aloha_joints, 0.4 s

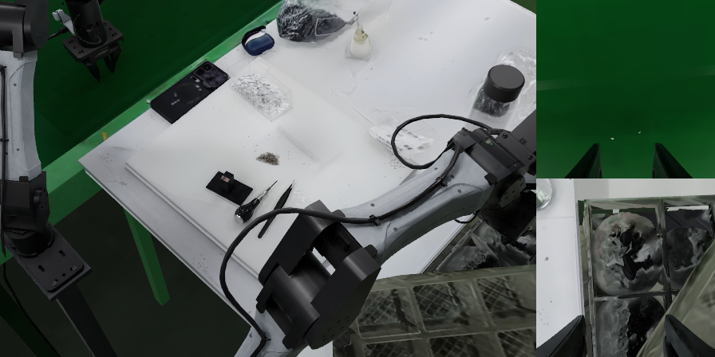R joints -8 118 110 -52 1 -8, 508 -303 162, 48 -8 -87, -2 -100 8, 50. L joints 39 128 93 -57 0 -48, 319 493 -6, -1 -2 -100, 100 -5 -1, 32. Camera -75 -420 960, 39 41 -82, 72 -69 0
[0.684, 2.232, 1.631, -0.989, 0.006, -0.832, 0.33, -0.143, 2.060, 1.915, -0.916, 0.010, -0.142, 0.51]

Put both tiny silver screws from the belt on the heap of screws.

[0.683, 2.228, 1.580, -0.931, 0.005, -0.883, 0.33, -0.143, 2.060, 1.915, -0.916, 0.010, -0.142, 0.51]
